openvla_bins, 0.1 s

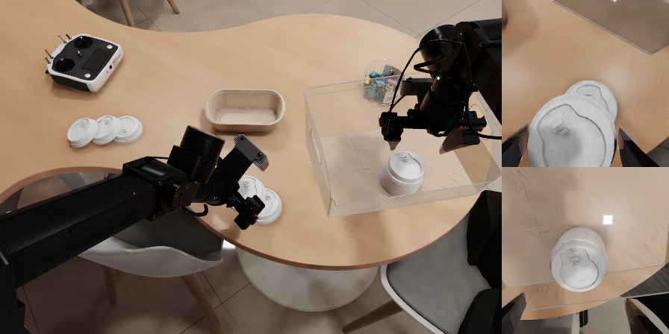R 312 -37 697, 5 52 85, 100 4 -8, 87. L -12 50 727, 51 13 85, 62 63 -46, 79. Camera 699, -5 -56 -83

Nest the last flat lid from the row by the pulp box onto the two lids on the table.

128 128 128 128 128 128 255 129 129 127 128 128 128 192
